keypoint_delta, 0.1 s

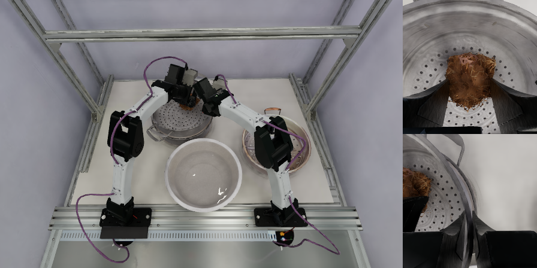R 27 817 609, 7 75 65, 95 14 -26, 9. L -79 829 676, 38 75 54, 86 -7 -51, 64. Camera 953, -2 86 51, 100 2 0

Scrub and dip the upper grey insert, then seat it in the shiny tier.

R500500500509501497492498502 L500488494465501523533495482
